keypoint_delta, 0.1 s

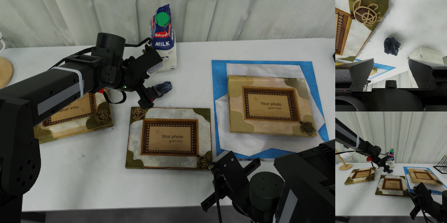R 95 659 173, -53 48 70, -80 -1 -60, 0. L -56 637 391, 54 78 31, -51 1 86, 67. Camera 702, -2 90 44, 100 2 0

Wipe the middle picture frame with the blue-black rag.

R500499500500500501500500501 L501502500503500495498500503
